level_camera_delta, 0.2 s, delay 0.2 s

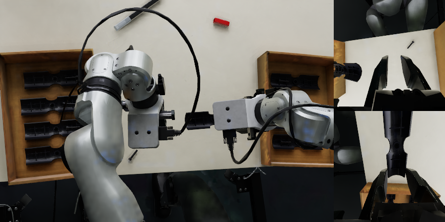R 299 751 95, -16 99 3, -11 -4 99, 32. L 138 764 61, 29 80 -52, -94 33 -3, 24. Camera 847, 21 97 13, 98 -21 0

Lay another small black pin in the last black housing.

R518504497496509480489 L481543478521552535498
